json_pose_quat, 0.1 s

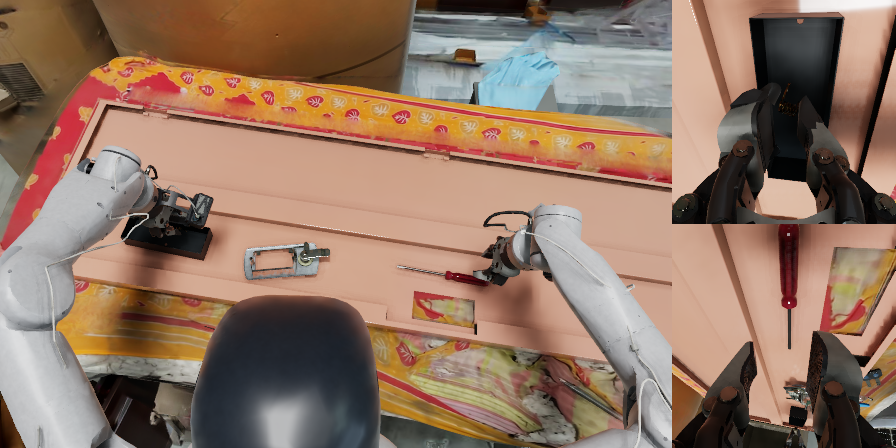R 473 -355 140, 20 20 -96, -97 15 -17, 38. L 544 328 120, 10 -20 -97, -98 17 -14, 12. Camera 24 -49 1146, 47 2 -88, 5 -100 1
{"right": {"position": [0.473, -0.355, 0.140], "rotation": [0.146, -0.652, 0.744, 0.010], "gripper": 0.038}, "left": {"position": [0.544, 0.328, 0.120], "rotation": [0.024, 0.635, -0.764, 0.112], "gripper": 0.012}}

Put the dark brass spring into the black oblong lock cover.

{"right": {"position": [0.473, -0.355, 0.139], "gripper": 0.039}, "left": {"position": [0.546, 0.338, 0.095], "rotation": [0.031, 0.633, -0.765, 0.111], "gripper": 0.005}}
